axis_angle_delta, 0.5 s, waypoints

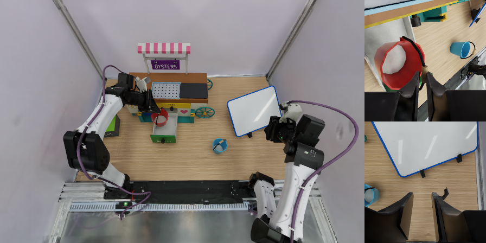R 207 -351 234, 82 -1 -57, -1 -100 1, 31. L 349 146 190, 31 -68 -66, -23 -73 64, 9. Camera -116 13 863, 51 2 -86, -1 -100 -2

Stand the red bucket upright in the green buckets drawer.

right position: 0.0 0.0 0.0; rotation: -0.37 -0.92 -0.09 0.1; gripper: 3.1
left position: -1.0 -1.3 0.4; rotation: -0.74 0.16 -0.66 4.9; gripper: 0.0
